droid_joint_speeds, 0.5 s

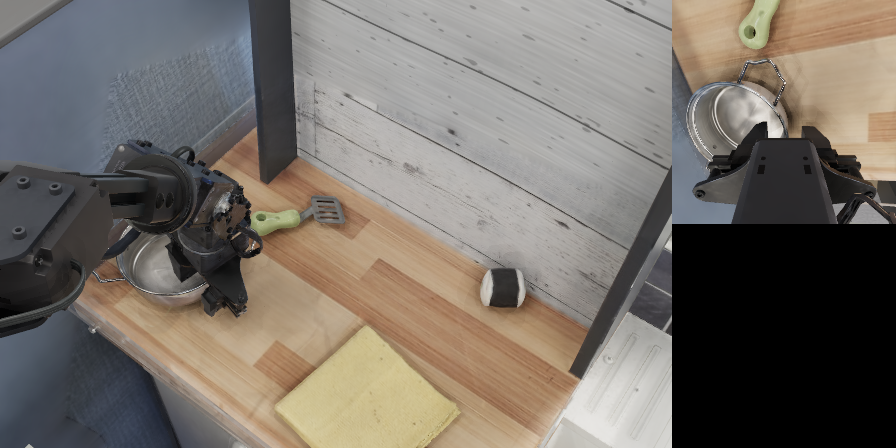R joints 24 14 36 20 35 17, 257 139 26, 3 21 -98, -19 -96 -21, 33. Camera 30 -175 610, 47 36 -80, 61 -80 0

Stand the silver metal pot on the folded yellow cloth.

[0.00, 0.00, 0.01, 0.00, -0.02, 0.02, 1.00]
